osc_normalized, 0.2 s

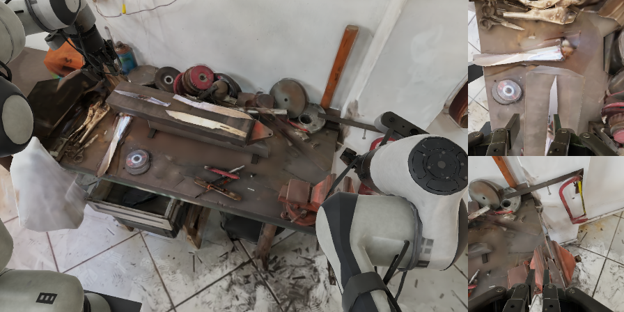R 408 -268 341, 50 -6 -87, -37 -92 -15, 13. L 639 467 272, -1 -15 -99, 100 -6 0, 44. Camera 0 -55 957, 53 11 -84, 20 -98 0

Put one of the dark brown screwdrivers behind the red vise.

[0.071, 0.136, -0.050, 0.047, -0.010, -0.109, 0.70, -0.135, 0.016, 0.059, 0.000, 0.000, 0.000, 0.00]
